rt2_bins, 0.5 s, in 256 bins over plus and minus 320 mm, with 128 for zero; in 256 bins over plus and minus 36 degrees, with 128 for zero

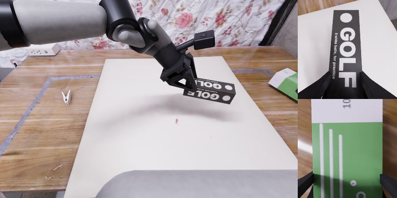R 478 -533 51, 39 19 -90, 43 -90 -1, 68. L 376 -64 159, -20 -69 -70, -96 27 0, 34. Base. Camera 65 59 425, 69 0 -72, 0 -100 0

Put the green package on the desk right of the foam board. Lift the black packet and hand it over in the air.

0 129 129 124 128 128 129 0 128 128 128 128 128 128 190 128 128 128
